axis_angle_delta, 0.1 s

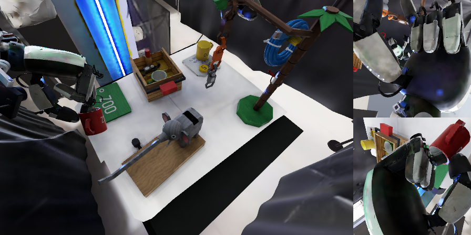R 390 -236 96, 30 -17 -94, -9 -98 15, 2, tips 16 85 74, 15 57 77, 15 73 13, 34 72 4, 50 73 -9. L 451 211 217, 48 -47 -74, 43 -61 66, 32, tips 35 -104 68, 35 -45 70, 19 -73 9, 32 -72 -5, 47 -70 -19. Camera 668 -182 402, -41 33 -85, 60 80 2

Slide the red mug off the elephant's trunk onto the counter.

right position: -1.9 1.2 -0.3; rotation: 0.46 0.62 -0.64 10.5; gripper: 0.0; thumb: 0.0 0.0 0.0; index: 0.0 0.0 0.0
left position: 0.0 0.0 0.0; gripper: 3.7; thumb: 0.0 0.0 0.0; index: 0.0 0.0 0.0
